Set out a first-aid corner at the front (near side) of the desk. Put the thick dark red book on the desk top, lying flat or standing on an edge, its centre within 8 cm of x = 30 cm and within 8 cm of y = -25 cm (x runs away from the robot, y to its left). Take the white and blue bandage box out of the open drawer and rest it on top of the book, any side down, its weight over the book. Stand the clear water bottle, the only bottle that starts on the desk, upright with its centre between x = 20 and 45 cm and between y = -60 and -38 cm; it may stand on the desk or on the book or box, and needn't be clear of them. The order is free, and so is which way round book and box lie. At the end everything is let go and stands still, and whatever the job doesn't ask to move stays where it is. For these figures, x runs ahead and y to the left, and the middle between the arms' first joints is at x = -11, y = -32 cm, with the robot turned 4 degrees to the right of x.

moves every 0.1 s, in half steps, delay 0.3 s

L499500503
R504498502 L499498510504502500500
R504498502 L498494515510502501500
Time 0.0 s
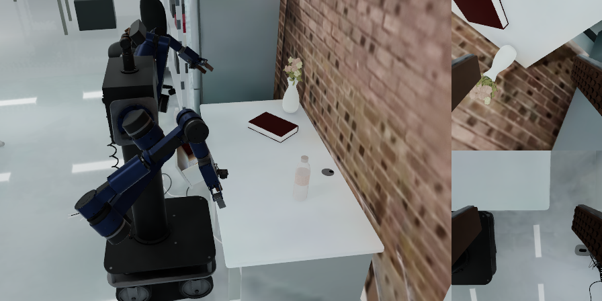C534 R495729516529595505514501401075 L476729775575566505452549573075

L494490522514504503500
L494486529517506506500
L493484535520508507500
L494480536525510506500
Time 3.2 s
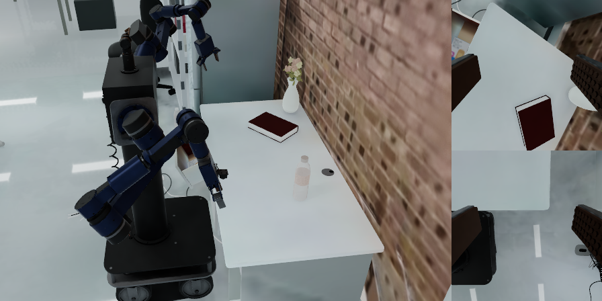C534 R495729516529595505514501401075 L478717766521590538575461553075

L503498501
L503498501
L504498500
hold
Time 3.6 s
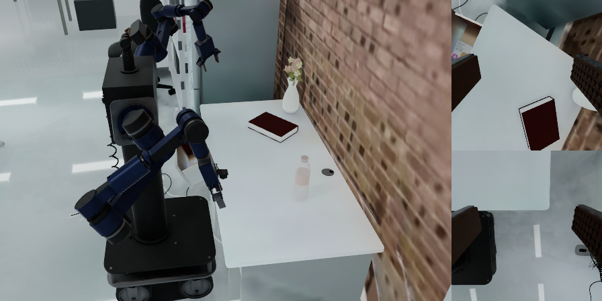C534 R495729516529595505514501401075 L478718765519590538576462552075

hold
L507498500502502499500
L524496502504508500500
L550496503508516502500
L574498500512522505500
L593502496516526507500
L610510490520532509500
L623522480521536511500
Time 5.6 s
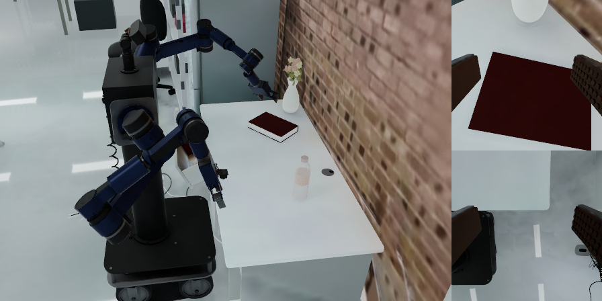C534 R495729516529595505514501401075 L554751736542575552584490446075

L501512490
L499502498
L500500500
hold
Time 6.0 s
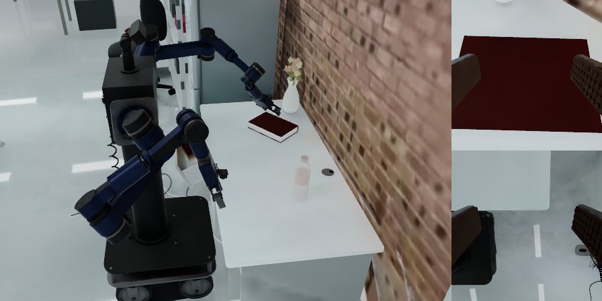C534 R495729516529595505514501401075 L559763726545573550574500433075

hold
L506510506498502504500
L521530527494502513500
L538548552488500519500
L554556571483500519500
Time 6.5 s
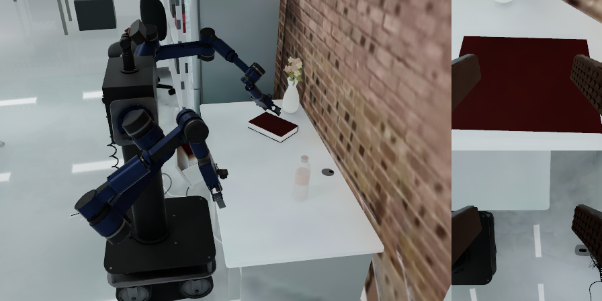C534 R495729516529595505514501401075 L559763726545573551574500433075

L561548580482500513500
L555534577484498507500
L534516557490498503500
L512506523
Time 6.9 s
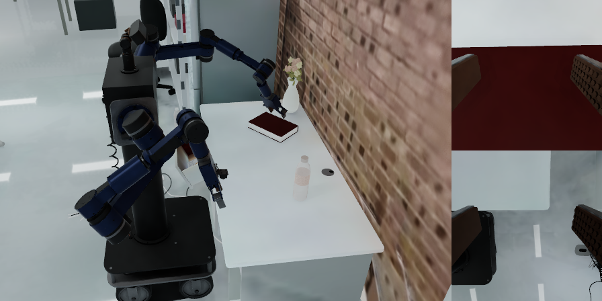C534 R495729516529595505514501401075 L569773737537583541572503430075

L501502506
hold
hold
hold
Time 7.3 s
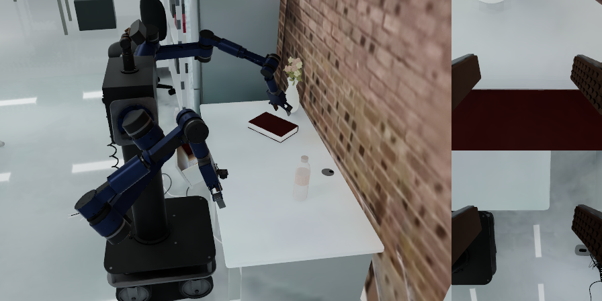C534 R495729516529595505514501401075 L575776747534587537573500431075

hold
L502512499
L502524499
L500528500
L499528503
L499524503
L502524503
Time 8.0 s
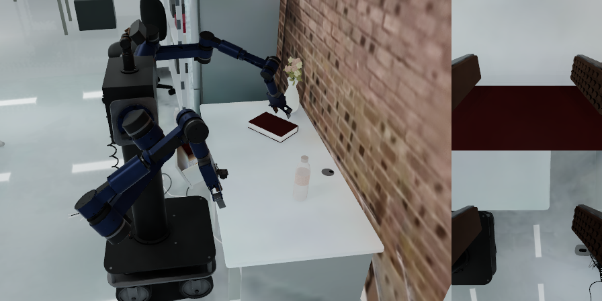C534 R495729516529595505514501401075 L575779746534587536572500431075

L506526506
L507526508
L502516503
L493506492
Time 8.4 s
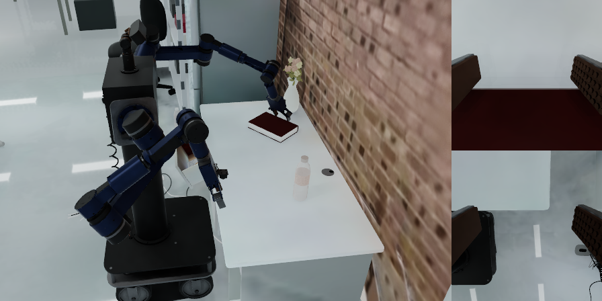C534 R495729516529595505514501401075 L575785747534587536572500431075

L484500481
L484500481
L484500481498500501500
L483500480497498502500
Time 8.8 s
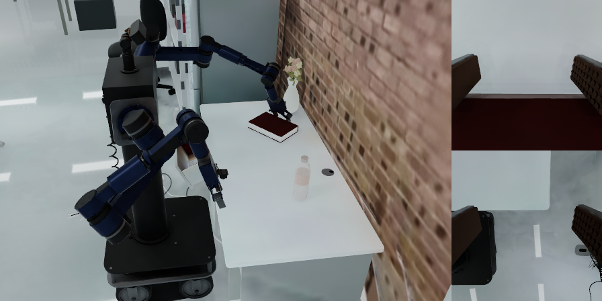C534 R495729516529595505514501401075 L575787747534587536573500431075

L482500478
L489500486
L488500484499498503500
L483500480
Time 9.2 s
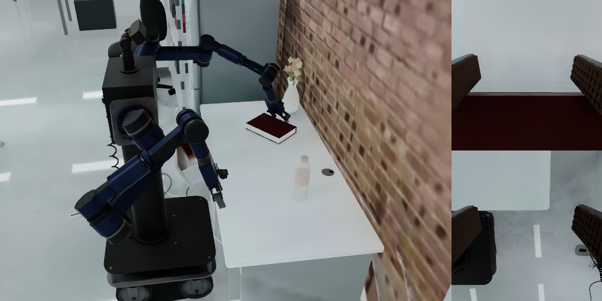C534 R495729516529595505514501401075 L572787744534587536573500432075

L483500475497498502500
L482500478
L485500483
L487500482498498501500
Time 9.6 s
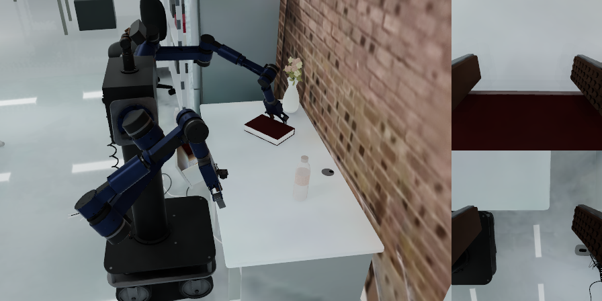C534 R495729516529595505514501401075 L570787741532588536574501433075

L483500480
L481500476497498502500
L481500476497496502500
L487500482
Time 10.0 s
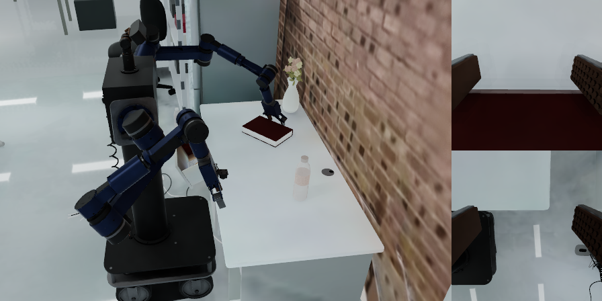C534 R495729516529595505514501401075 L566787736531588535575500434075

L486500480
L482500478499498503500
L481500476
L481500476497498502500
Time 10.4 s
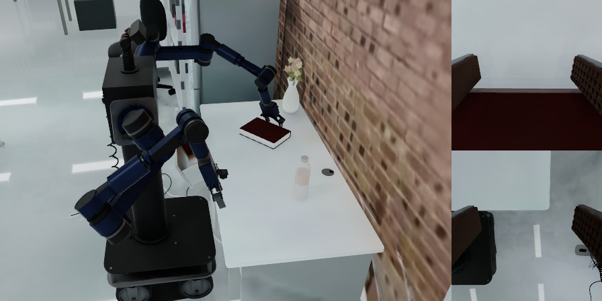C534 R495729516529595505514501401075 L563786732529589534576500435075

L484500481
L487500482
L485500479498498501500
L481500476
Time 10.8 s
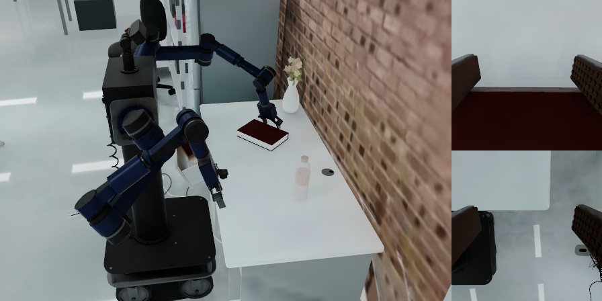C534 R495729516529595505514501401075 L559786727528590533577500436075

L481500476497498502500
L487500482
L485500483
L482500478500498500500
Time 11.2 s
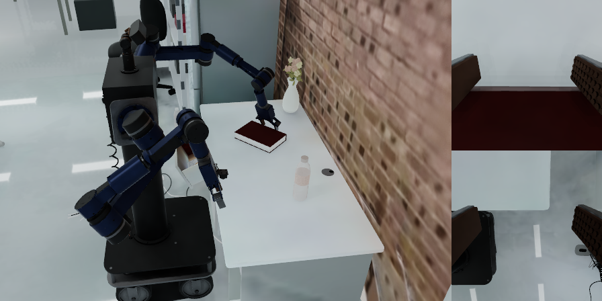C534 R495729516529595505514501401075 L556786724527591533578500437075

L481500476
L482500478500496500500
L488500484
L487500482
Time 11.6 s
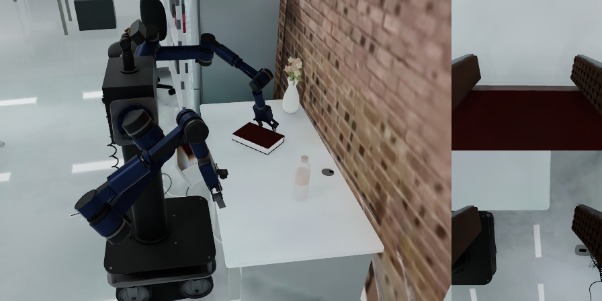C534 R495729516529595505514501401075 L552786719526591532579500438075

L482500478
L481502476
L482502478
L487500482
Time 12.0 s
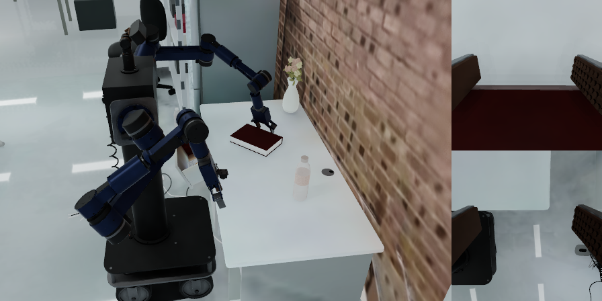C534 R495729516529595505514501401075 L550786716525591533580500439075

L487500482
L483500480
L482500478
L481500476
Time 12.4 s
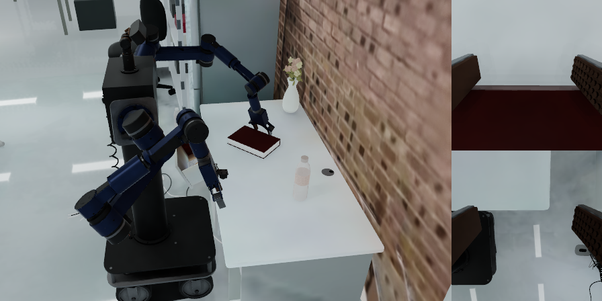C534 R495729516529595505514501401075 L546786711525591533580500439075

L487500482
L487500482
L483500480
L481500476
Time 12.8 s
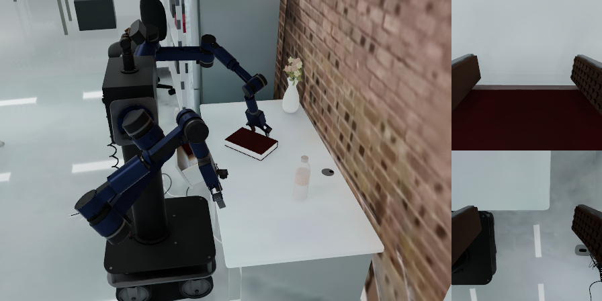C534 R495729516529595505514501401075 L543786707525591533580500439075

L482500478
L487502482
L487500482
L482500478
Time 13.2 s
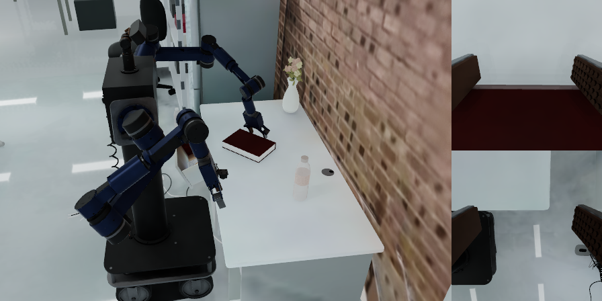C534 R495729516529595505514501401075 L540786703525591533580500439076

L481500476
L481500476
L487500482
L498470497
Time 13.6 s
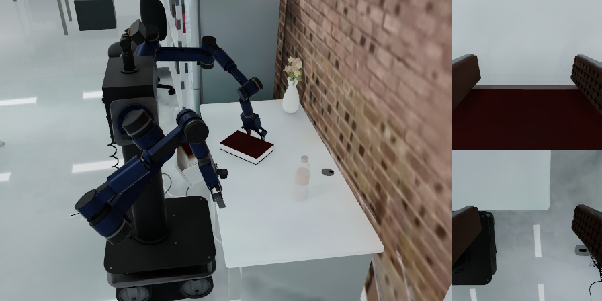C534 R495729516529595505514501401075 L537786699525591533580500439076

L505440509
L497434507498512504488
L484436505495524508488
L477438504495526508479
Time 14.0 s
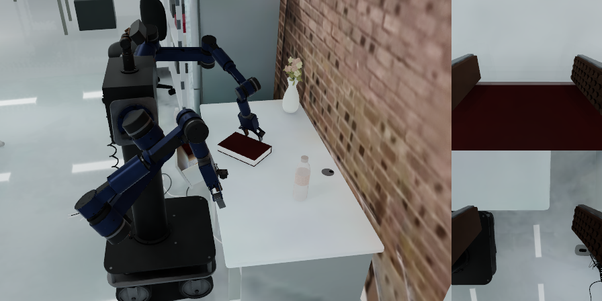C534 R495729516529595505514501401075 L534782695525591532579500439076

L473438505493528509487
L473440505493530509480
L474440504495528508487
L472440503493528509479
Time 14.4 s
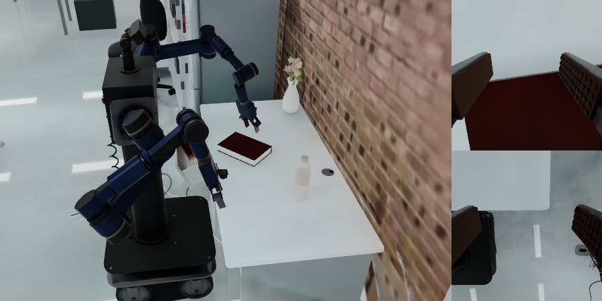C534 R495729516529595505514501401075 L529769696524594525567503426055

L473440502493528509487
L473440505493528509480
L472440503492528507488
L474440504494528506480
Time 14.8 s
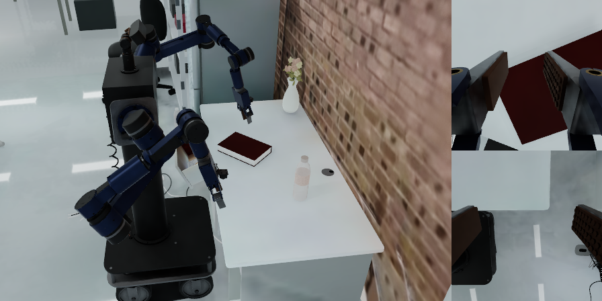C534 R495729516529595505514501401075 L523756696522596515548503412029

L473442502495528508487
L485466502496516505500
L498490501
hold
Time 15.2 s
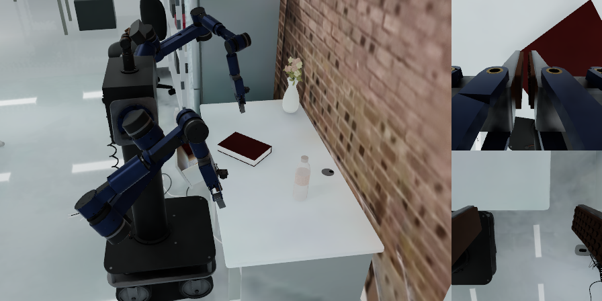C534 R495729516529595505514501401075 L516743696518598506526501403002

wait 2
L500504504
L497518514498500504500
L489534528496500505500
L483548545494500506500
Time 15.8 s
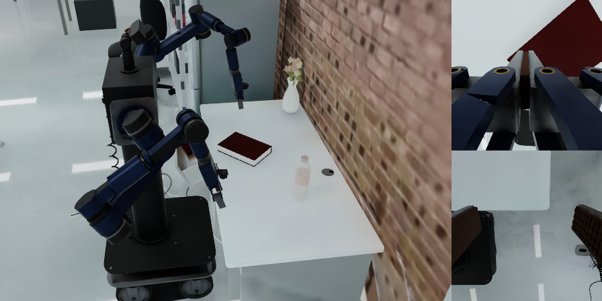C534 R495729516529595505514501401075 L515740697517598504522500403000

L473562556491502508500
L463572566491500508500
L451578578491500508500
L436582584490500506500
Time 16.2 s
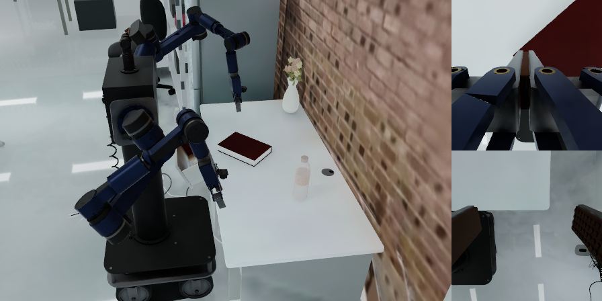C534 R495729516529595505514501401075 L512748703513599499521496402000

L421582591491496508500
L407578590492498507500
L395570590494498506500
L385560585496498505500
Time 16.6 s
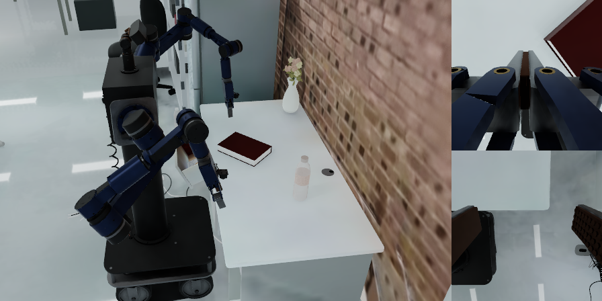C534 R495729516529595505514501401075 L501765719508599491520490403000

L379550579
L375538572502498503500
L375526567505498504500
L381514554507500503500
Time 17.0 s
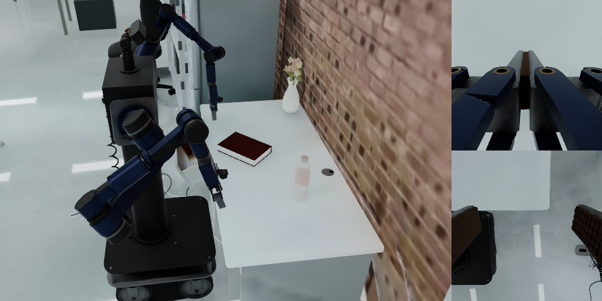C534 R495729516529595505514501401075 L482778734506599487520486403000

L389506545507500503500
L399500537508502502500
L406496530509502504500
L422492521508504502500
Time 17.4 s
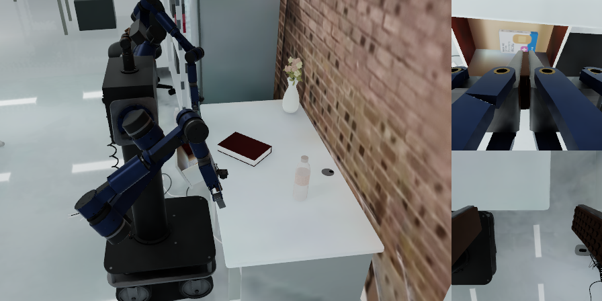C534 R495729516529595505514501401075 L453784748504599489519489402000

L436492517508502502500
L449492512507502503500
L465494507504502502500
L481496507
